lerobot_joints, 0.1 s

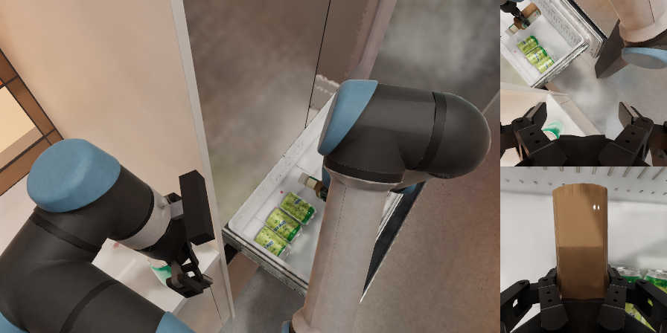R joints -215 -46 112 -150 -95 110, 497 -465 117, -13 -1 -99, -56 82 6, 48. L joints -232 -112 116 -108 -106 46, 286 -14 577, -9 -33 -94, -98 18 3, 84. Camera 70 -8 1152, 50 -21 -84, -39 -92 0
{"right_j1.pos": -214.9, "right_j2.pos": -46.0, "right_j3.pos": 111.9, "right_j4.pos": -150.2, "right_j5.pos": -95.0, "right_j6.pos": 110.3, "right_grip.pos": 57, "left_j1.pos": -232.4, "left_j2.pos": -111.5, "left_j3.pos": 116.4, "left_j4.pos": -107.5, "left_j5.pos": -105.9, "left_j6.pos": 45.7, "left_grip.pos": 99}

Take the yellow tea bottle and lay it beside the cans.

{"right_j1.pos": -214.6, "right_j2.pos": -42.9, "right_j3.pos": 111.0, "right_j4.pos": -154.9, "right_j5.pos": -97.4, "right_j6.pos": 114.4, "right_grip.pos": 29, "left_j1.pos": -232.4, "left_j2.pos": -111.5, "left_j3.pos": 116.4, "left_j4.pos": -107.5, "left_j5.pos": -105.9, "left_j6.pos": 45.7, "left_grip.pos": 99}
